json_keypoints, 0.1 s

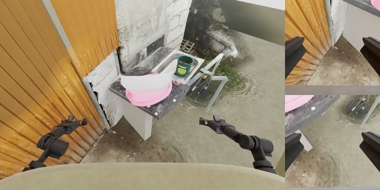R 599 -423 243, 74 0 -67, 0 -100 0, 78. L 596 428 240, 73 4 -68, 3 -100 -3, 78. Base. Camera 117 1 1018, 67 0 -74, 0 -100 0
{"right": {"points": [509.6, -422.7, 323.0, 598.7, -374.3, 242.4, 598.5, -471.9, 242.7]}, "left": {"points": [508.3, 422.4, 321.8, 597.6, 378.7, 238.7, 594.9, 476.3, 241.9]}, "base": [0.0, 0.0, 0.000]}

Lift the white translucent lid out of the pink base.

{"right": {"points": [509.4, -422.9, 322.8, 598.5, -374.4, 242.2, 598.4, -472.0, 242.5]}, "left": {"points": [508.3, 422.4, 321.9, 597.6, 378.7, 238.8, 595.0, 476.3, 242.0]}, "base": [8.8, -4.5, 0.003]}
